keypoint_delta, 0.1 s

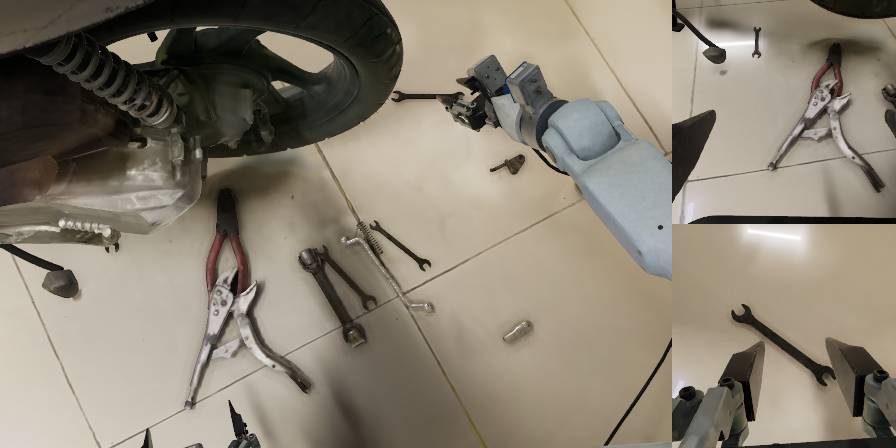R 182 1278 573, -48 70 53, 75 1 67, 43. L -179 1093 61, -26 56 79, 95 -2 32, 101. Camera 1337, 0 96 27, 100 0 0

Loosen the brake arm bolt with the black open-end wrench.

R496504505506502503499501497
